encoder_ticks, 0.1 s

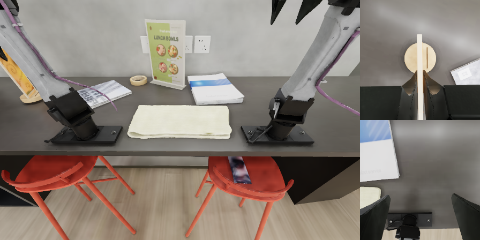R joints -11 85 111 -87 -5 -11, 274 -368 312, 49 -1 -87, 1 -100 2, 87. L joints 66 108 104 -53 27 36, 243 713 197, 62 26 -74, 37 -93 -1, 5. Camera -328 2 343, 77 1 -64, 1 -100 0
1921,3013,3308,1060,1992,1924,87,2796,3281,3236,1450,2356,2453,5

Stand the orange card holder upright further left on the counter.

1921,3013,3308,1060,1992,1924,87,2804,3296,3238,1459,2361,2452,0
